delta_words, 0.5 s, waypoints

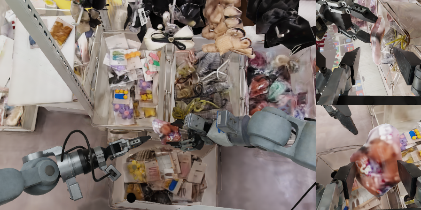R 34 840 209, -76 64 12, 19 4 98, 55. L -36 819 188, 90 21 38, -24 97 5, 46. Camera 1082, 0 94 34, 100 0 0

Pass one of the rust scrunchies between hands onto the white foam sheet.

R right 0 tipaway 0 close 41 L right 2 away 5 tipaway 1 cw 1 open 1
